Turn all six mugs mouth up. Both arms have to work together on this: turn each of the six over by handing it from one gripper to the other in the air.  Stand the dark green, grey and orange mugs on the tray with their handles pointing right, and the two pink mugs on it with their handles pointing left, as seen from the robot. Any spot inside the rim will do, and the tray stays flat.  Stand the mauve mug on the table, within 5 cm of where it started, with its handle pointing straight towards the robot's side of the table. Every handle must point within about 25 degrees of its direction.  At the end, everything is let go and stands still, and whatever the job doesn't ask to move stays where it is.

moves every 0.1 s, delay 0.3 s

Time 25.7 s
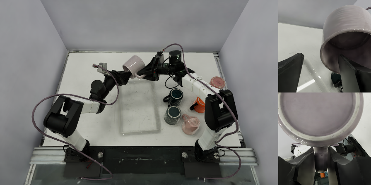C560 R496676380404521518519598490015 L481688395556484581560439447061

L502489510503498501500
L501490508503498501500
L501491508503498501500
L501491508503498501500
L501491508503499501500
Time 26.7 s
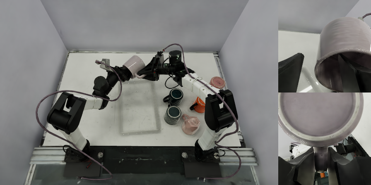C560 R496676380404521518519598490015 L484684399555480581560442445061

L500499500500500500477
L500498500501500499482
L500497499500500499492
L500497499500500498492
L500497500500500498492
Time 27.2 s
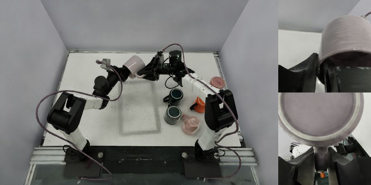C560 R496676380404521519519598490015 L484685399555482582562443446009

R500500499500500500540 L500497499
R500500499500500500540 L499497500
R500501499500500500540 L499497500
R501506500496502498520 L499489499504500497492
R501508500495502498516 L500484498506500497492
R501508500494502498510 L500484498506500497492
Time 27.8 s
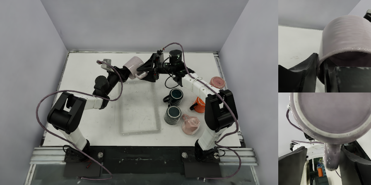C560 R496674380403518518517598495054 L484688400555486582563442448009

R502509500494502498500 L499484498506500497492
R502509500494502498500 L499485498505500497492
R501508500495502498500 L499487498504500498492
R508506499496502498500 L497492496503501498492
R515504497497501498500 L494495495
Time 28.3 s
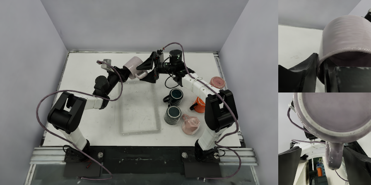C560 R496674379403517518517598495072 L484687400555485582562442448009

R525507492499499496500 L486501493500502503492
R533511489502497493500 L479508492498503508492
R530522482506493488479 L469514495496504514492
R523532477508488485479 L466517497495506520492
R516537475509485482485 L469524495493508525492
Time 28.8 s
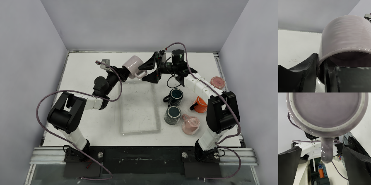C560 R500674379404520520519598492072 L483686399555482582561442446009

R513536478511483481500 L474532492490511528492
R512534484513482480500 L481534488488513530492
R511539488512482478500 L484531486488514530492
R511546492510483476500 L484526484489514530492
R511550492508482475500 L483524481490514530492
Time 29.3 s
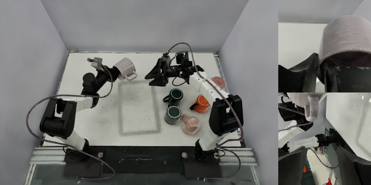C560 R508681372408536513537593506051 L468691400558497582571454448009

R512547491508481475500 L481524478489514529492
R513543492508480476500 L480526476488514529492
R515540492507480476500 L479526473487515528492
R516539493507480476500 L479525471486515527492
R517538494506480476500 L479523468486516526492
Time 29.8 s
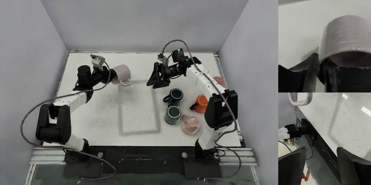C560 R512691371418558504556578528051 L460698398560524576579475445009

R518537495506480476500 L479521466486516524492
R519535497505479476500 L478520465485516524492
R520534499505479476500 L476520465485516524492
R520532500504479476500 L474520465484515524492
R521532500504479475500 L474522464483515524492
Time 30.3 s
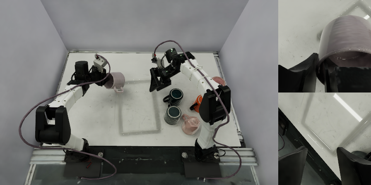C560 R517699370436577497566556550051 L451705394556550566578495438009

R521530500503479475500 L473526462481515523492
R521529501503479475500 L474529461479515523492
R522527502502479475500 L474530460477515522492
R522526503502479475500 L475529460477515522492
R522525503501479476500 L479528461477515521492
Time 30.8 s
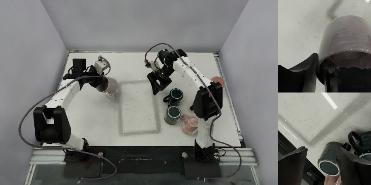C560 R522706371460591494565533569051 L441707390544569557570513430009

R521523503501481477500 L482527462478514518492
R518520503500484481500 L488524463479513515492
R515518503499486483500 L492522464480512512492
R513516503498488485500 L495519466481511510492
R511516503498489486500 L498518467481511508492
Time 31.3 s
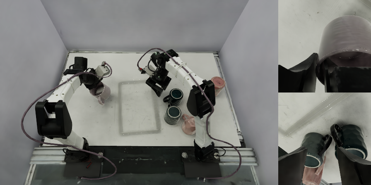C560 R528712373485599495553512584051 L432714386528585545559522422008

R510516501497489487500 L499518468481511508492
R508515500497491489500 L499516468482509506492
R508514500497492489500 L499515467482509506492
R507514500497492489500 L499515466482509506492
R506513499496494490500 L500514467482508505492
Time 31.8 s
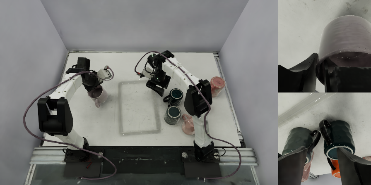C560 R531714375498600499544502590051 L429718385519590538551524417008

R504513498495495492500 L501513467482507503492
R504512498495497494500 L501511467483506501492
R503512497495497495500 L502509468483506500492
R503512496495497495500 L502509468484506500492
R503512496495498496500 L502509468484506500492
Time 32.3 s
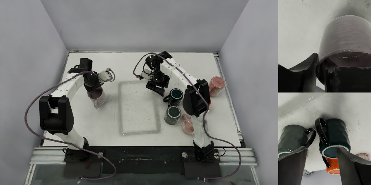C560 R532714376504600500539498592051 L428719384515592536547525415008

R502510496495498496500 L502509469484505500492
R501507497496499497500 L502509469485504499492
R500502498 L503507472486502499492
L503506475488501499492
R500498499 L502505478490500499492
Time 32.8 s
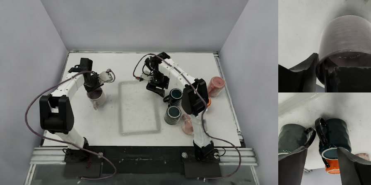C560 R533717376507600497538500593051 L428720383514594532544523413008

L502504483492500499492
L501503486494500499492
L500502491496500500492
L500501495
L499501498
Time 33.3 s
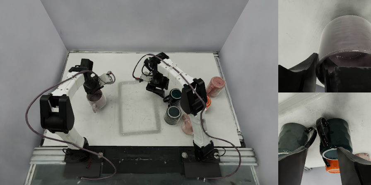C560 R533718375509599495537501593051 L429721378516596524542516411008

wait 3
R500507498501495501500 L499507500500500502492
R500516495501490501500 L498514499499500503492
R500531495501483501500 L497521499499500505492
R499537498502479502500 L496527498498500506492
R496525505505482503500 L494524497498500506492
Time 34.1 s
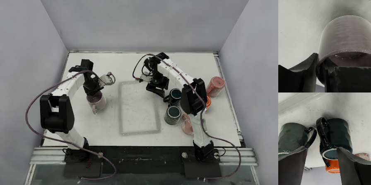C560 R533719375509599494536502593051 L429721376516596521542513410008

R500521509506486504500 L493520497499499506492
R503518510506489505500 L493515499500499506492
R507515506505493504500 L494512499500499505492
R507510505504496503500 L494511498500499505492
R504503507505498503500 L493511497499499504492
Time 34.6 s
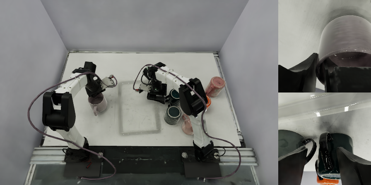C560 R534732372512599493518505598051 L430727377514597519540512409008

R504498507505499503500 L493510496499499504492
R505497505504500503500 L493509495499499504492
R506496504503500502500 L493509495499498504492
R506496503503501502500 L493509495499498504492
R506496502 L494507496499499504492
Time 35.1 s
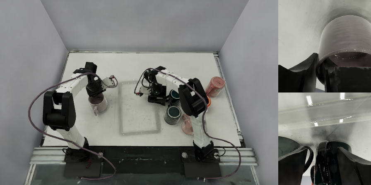C560 R534736372511599495512503599051 L430728377513597520540513409008

R506496502 L496504498
R505496502 L498502500
R503498507
R503500509
R501502512
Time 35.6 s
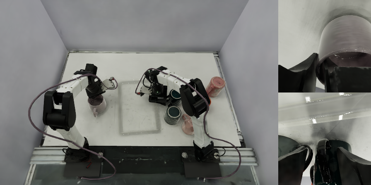C560 R536736372510599497512502599051 L428730376509598519540514409008

R499502515
R496502518
R496506517
R498511514496499497500
R501512513495499497500
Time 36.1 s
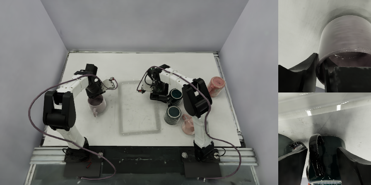C560 R537733376507600501513499599051 L428730376509598520540515409008

R502511513495499497500
R503511513496500497500
R503510513496500497500
R503511513496500497500
R503511508496500497500 L501500500500500499522
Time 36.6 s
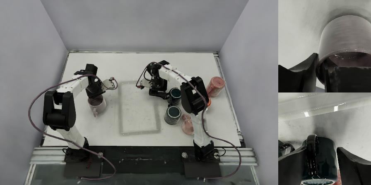C560 R535733383506600502512497599051 L428730376509598520540515409008

R503512504496500497500 L501500500500500499522
R503512499496499497500 L501500500500500499519
R502511499496499498500
R501511499496500498500
R501512499496500498500
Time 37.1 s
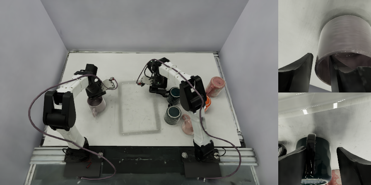C560 R536733387507600502513497599051 L428730376509598520540515409028

R501511499496500498500
R501500497497500498500 L501494500
R500488497 L501488500
R499467495 L500475500
R498453492501500501500 L500462501
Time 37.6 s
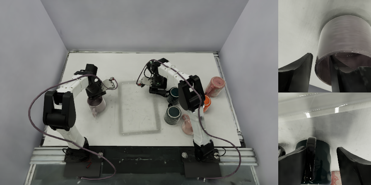C560 R536736387508600499512500599051 L428730376509598520540515409029

R498454488501500501490 L501461503
R499459485501500500490 L501468501
R499464485502500500493 L500479497
R497466488503500501500 L500485497
R495469490504500502500 L500486499
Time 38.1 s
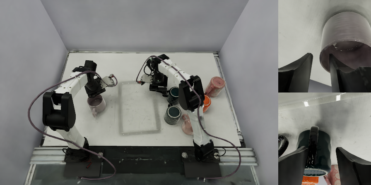C560 R537728386509600497512502599045 L428724377509598519540514409029

R494470492504500502500 L501485502
R494473490504501502500 L501486503
R495475489503501501500 L501487503
R495477488 L500488503
R495479489 L500488503
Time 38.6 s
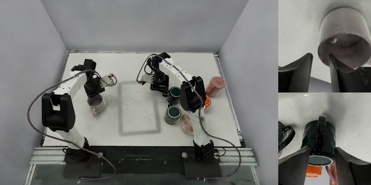C560 R538723384511599496511503599042 L428722375509598517540512409029

R495480492503501501500 L500489503
R496482493503501501500 L501492502
R496482494503501501500 L501496501
R495483495504501502500
R494483496504501502500
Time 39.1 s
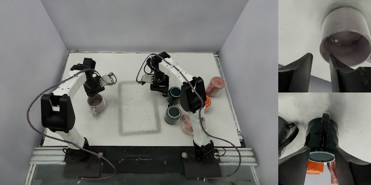C560 R538721382512599495512504599042 L428719376509598519540514409029

R495484497504501502500
R497489497503501502500
R499495499
hold
R500504500
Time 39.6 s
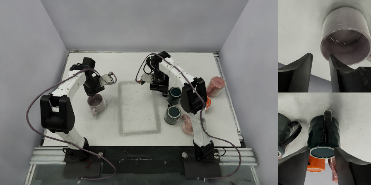C560 R537717381511599497512501599042 L429718376510598520540514409029

R500505500
R500505500
R500505500
R501505500
R501504500
R501504500
R501504500
R501503500
R501503500
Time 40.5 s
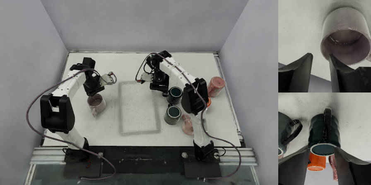C560 R536716381510599499513500599042 L429718376510598520540514409029

R500502500
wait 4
R500501502499502499500
R501501503499505499500
R499501507500507500500
R498501511500510500500
R497502513501510501500
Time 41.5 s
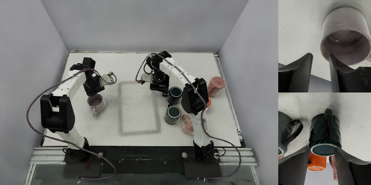C560 R537716380511599498513501599042 L429718376510598519540514409029

R498505514502509501500
R502518507501507500500
R503529504500504500500
R507534500499503500500
R511532499
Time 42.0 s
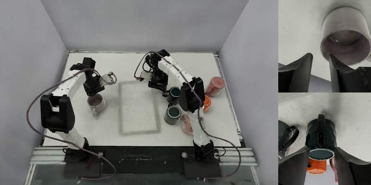C560 R535718384510599499520499598042 L429718376510598519540514409029

R510520502502503501500
R508509505503502502500
R503497508505501503500
R502493506505501503500
R502491505504501502500
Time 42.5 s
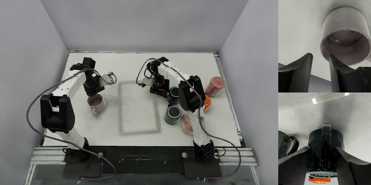C560 R539732381513599493523504597042 L429718376510598519540514409029

R502489504504501502500
R501487505504501502500
R502487505504501502500
R502488504503500502500
R501492502
